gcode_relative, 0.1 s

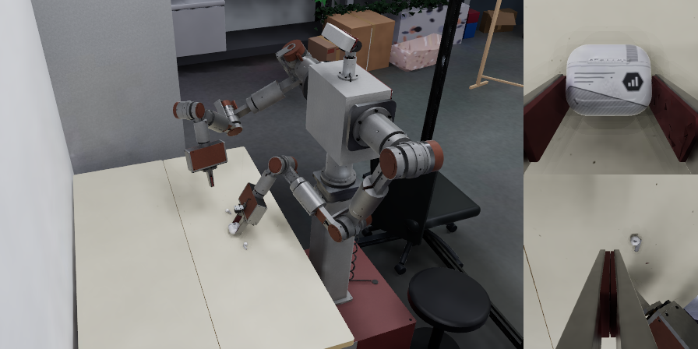R 455 -190 131, -5 25 -97, -98 -17 0, 0. L 401 -27 23, 51 -4 -86, -10 -100 -1, 53. Camera 827 1413 1290, -28 -78 -56, -94 34 0

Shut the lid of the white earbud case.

T2 G91 G1 X-0.4 Y-1.1 Z-0.5 A0.0 B0.0 C0.0 S13.0
